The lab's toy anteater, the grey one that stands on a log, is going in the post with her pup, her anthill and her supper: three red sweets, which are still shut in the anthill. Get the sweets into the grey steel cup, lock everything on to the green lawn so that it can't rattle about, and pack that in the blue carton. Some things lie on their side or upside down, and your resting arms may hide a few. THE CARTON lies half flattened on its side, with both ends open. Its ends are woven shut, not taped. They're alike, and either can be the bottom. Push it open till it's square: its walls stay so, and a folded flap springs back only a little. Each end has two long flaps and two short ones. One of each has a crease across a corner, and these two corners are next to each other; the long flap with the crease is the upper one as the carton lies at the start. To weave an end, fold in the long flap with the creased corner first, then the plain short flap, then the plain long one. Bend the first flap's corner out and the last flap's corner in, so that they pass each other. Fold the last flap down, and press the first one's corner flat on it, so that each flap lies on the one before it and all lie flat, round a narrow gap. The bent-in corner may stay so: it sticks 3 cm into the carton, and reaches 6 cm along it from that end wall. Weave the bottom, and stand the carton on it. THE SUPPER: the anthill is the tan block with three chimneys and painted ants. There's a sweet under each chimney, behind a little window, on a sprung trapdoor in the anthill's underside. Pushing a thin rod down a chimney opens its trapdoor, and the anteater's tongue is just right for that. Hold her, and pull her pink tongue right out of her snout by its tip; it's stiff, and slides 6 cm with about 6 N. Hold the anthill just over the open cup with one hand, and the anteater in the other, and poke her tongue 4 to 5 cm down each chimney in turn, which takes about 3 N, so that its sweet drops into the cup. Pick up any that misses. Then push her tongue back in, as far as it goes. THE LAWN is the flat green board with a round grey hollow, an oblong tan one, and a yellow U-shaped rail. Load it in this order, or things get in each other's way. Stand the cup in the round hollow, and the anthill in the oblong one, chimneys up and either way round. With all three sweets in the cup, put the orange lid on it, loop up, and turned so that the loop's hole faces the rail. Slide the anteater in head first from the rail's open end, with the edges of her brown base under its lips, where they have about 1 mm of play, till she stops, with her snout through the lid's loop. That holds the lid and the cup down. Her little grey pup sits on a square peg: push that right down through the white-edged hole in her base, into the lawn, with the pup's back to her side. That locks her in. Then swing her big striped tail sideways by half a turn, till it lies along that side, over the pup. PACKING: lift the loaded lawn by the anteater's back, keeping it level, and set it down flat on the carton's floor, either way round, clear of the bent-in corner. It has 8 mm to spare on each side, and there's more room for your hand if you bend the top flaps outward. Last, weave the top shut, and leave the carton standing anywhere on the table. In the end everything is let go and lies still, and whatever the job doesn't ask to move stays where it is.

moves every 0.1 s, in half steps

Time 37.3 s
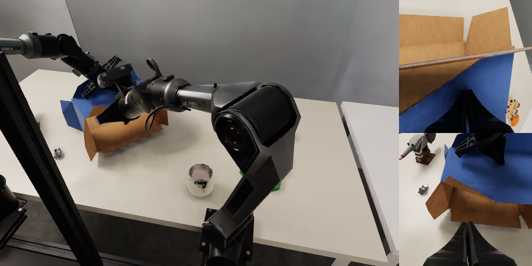C540 R446609403449564558575500566000 L434622453546581537565442548000

R437532527495494495500 L494522491493502506500
R452528522495496497500 L494522491493500506500
R462528521 L494522491493500504500
R470528520 L494522491493500504500
R476526518498498499500 L494524491493500506500
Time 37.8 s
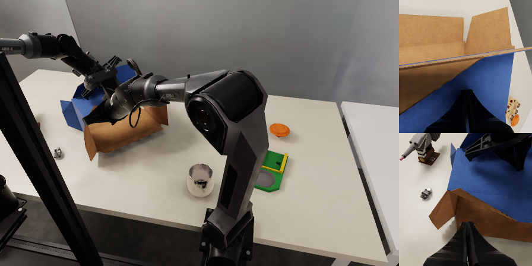C540 R437614408449565556573500568000 L434622453546581537565442548000

R481522515 L494522491493500506500
R484520512 L494522491493500504500
R486520511 L494522491493500504500
R486520511 L494522491493502506500
R486520510 L494522491493500506500
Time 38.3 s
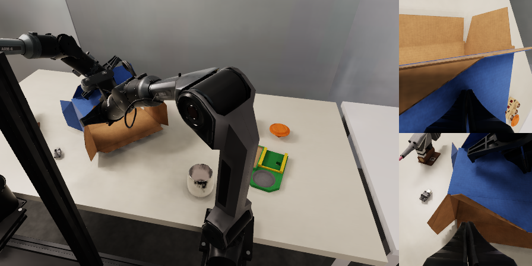C540 R434617410448565555573500568000 L434622453545581537565442548000

R488518509 L494522491493500504500
R491514506 L494522491493500504500
R495512505 L494524491493500506500
R499510502 L494522491493500506500
R499510502 L494522491493500504500
R499510502 L494524491493502504500
R500510502 L494524491493500506500
R500510502 L494522491493500506500
R500510502 L494522491493500504500
R500510502 L494524491493502506500
R500510502 L494524491493500506500
